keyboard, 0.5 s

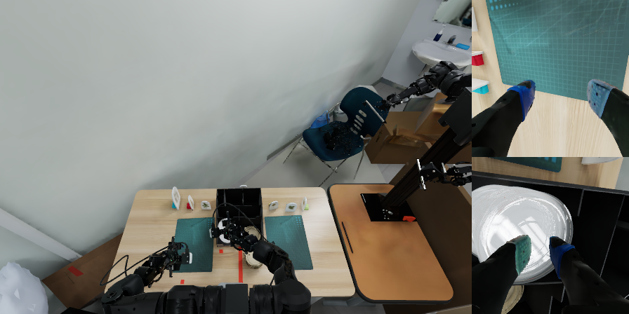R -78 1129 491, -27 80 54, -13 -58 80, 16. L -283 1105 348, 25 85 45, -2 47 -88, 49. Camera 1241, -2 76 65, 100 2 0

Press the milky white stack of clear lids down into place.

R> d8 r24 s11
